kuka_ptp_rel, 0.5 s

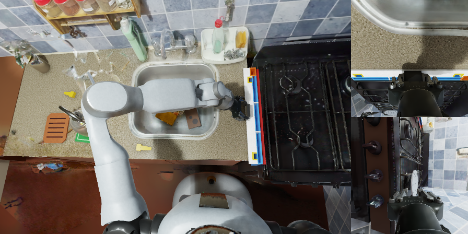R joints -155 50 78 91 -40 33 36, 180 -639 434, 96 0 -29, 29 0 96, 30. L joints 143 74 -82 -94 91 -19 -15, 429 -156 419, 0 -57 -82, 100 0 0, 56. Camera 148 7 1363, 26 16 -95, 3 -99 -16

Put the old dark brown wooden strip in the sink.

R: GRIP(29.0)
L: PTP_REL {A1 1.45, A2 -0.87, A3 -1.47, A4 0.01, A5 1.33, A6 -1.07, A7 0.25}
L: GRIP(75.9)
